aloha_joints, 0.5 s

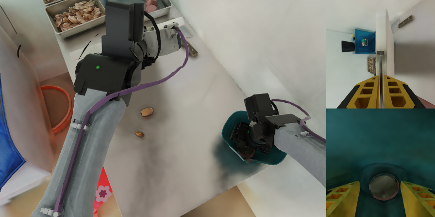R joints 2 94 55 -39 8 31, 315 -244 41, 21 -14 -97, -50 -87 2, 62. L joints -19 104 115 -41 -7 70, 500 80 358, 85 -16 -50, -52 -18 -83, 4. Camera 90 68 750, 47 -5 -88, -11 -99 0
[-0.328, 1.819, 2.005, -0.711, -0.122, 1.216, 0.04, 0.034, 1.633, 0.953, -0.677, 0.147, 0.534, 0.66]

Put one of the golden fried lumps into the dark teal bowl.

[-0.327, 1.818, 2.007, -0.666, -0.121, 1.215, 0.00, 0.069, 1.583, 1.129, -0.889, 0.144, 0.550, 0.67]
